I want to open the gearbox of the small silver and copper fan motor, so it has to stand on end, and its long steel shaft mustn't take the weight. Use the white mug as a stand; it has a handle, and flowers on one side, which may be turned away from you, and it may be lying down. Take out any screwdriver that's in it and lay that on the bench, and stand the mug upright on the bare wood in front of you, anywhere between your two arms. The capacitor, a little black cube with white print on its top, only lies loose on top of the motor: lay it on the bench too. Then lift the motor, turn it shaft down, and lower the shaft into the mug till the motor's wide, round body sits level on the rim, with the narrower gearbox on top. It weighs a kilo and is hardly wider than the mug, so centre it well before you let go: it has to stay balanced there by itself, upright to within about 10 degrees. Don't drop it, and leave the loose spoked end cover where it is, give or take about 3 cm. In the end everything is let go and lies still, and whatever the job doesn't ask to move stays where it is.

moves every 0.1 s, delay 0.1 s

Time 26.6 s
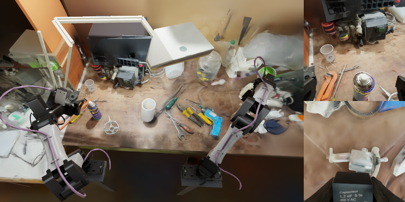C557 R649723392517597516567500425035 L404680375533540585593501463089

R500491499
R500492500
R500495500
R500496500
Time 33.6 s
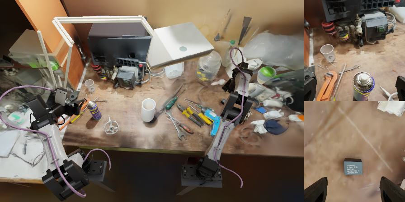C557 R630722413518597517571499429065 L404680375533540585593501463089

R514485460489489503517
R514497463490487503500
R514501468493486503500
R513502473495487502500
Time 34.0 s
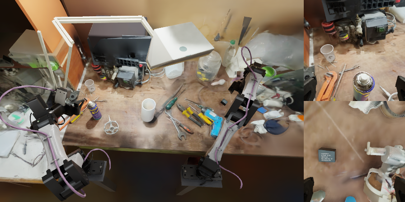C557 R637718402516598509577493436089 L404680375533540585593501463089

R514501475496488501500
R514498479498490501500
R512496483500490500500
R510495486500492500500
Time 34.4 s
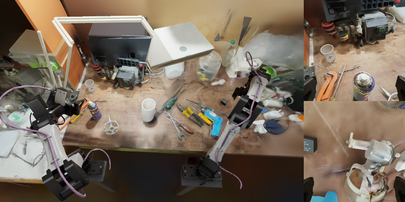C557 R641721395513599503582491444089 L404680375533540585593501463089

R508494489501493500500
R506493494502494500500
R504493494502495500500
R504493493501496500500
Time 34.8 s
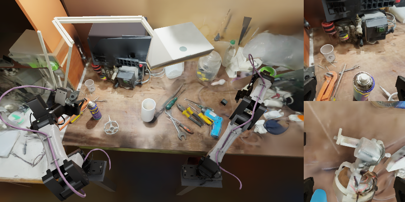C557 R644722391512599502586490450089 L404680375533540585593501463089

R504492492501496500500
R505492491501496500500
R505492491501496500500
R502492493
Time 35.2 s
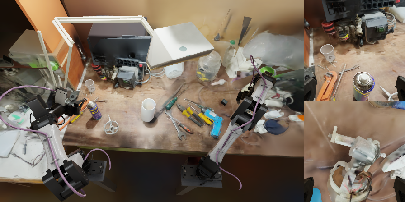C557 R646722389512599502588490453089 L404680375533540585593501463089

R500492496
R499492497
R498492498
R498492498
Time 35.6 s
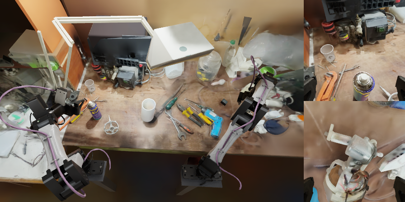C557 R646722388512599501589490455089 L404680375533540585593501463089

R499493498
R500495499
hold
R500502500
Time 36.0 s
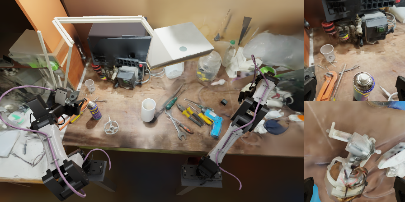C557 R646720387513599503589490455089 L404680375533540585593501463089

R499503501
R499503501
R500502501
hold
